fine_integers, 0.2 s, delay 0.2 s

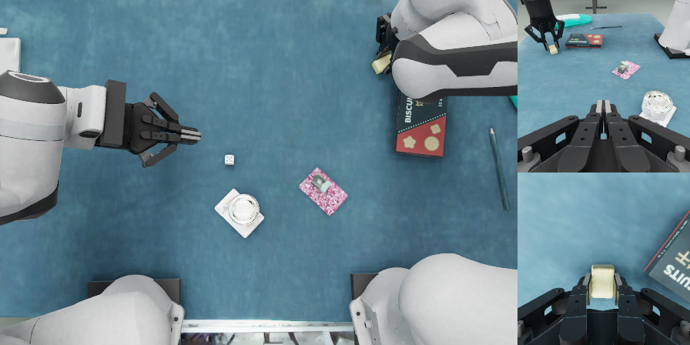R 489 -258 26, 0 1 -100, -91 -41 0, 24. L 310 132 136, -4 -86 -51, -100 5 -2, 1. Camera 129 32 868, 16 -2 -99, -2 -100 2
48907,-25784,2610,-26368,16971,56,2377,31036,13235,13646,15392,-16384,8945,113

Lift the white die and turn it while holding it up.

48907,-25785,2610,-26362,16979,57,0,30468,11617,11902,17292,-17811,7060,5254
